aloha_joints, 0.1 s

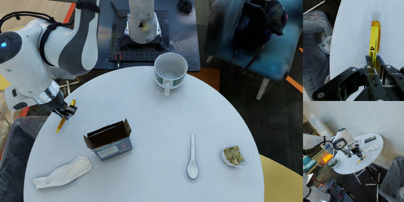R joints -28 12 3 -119 0 132 -9, 525 -250 43, 0 0 -100, 32 95 0, 11. Camera 814 39 725, -45 0 -89, 0 100 0
[-0.489, 0.207, 0.046, -2.075, 0.003, 2.306, -0.149, 0.13]

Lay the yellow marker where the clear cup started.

[-0.440, 0.071, 0.069, -2.255, 0.007, 2.354, -0.080, 0.00]
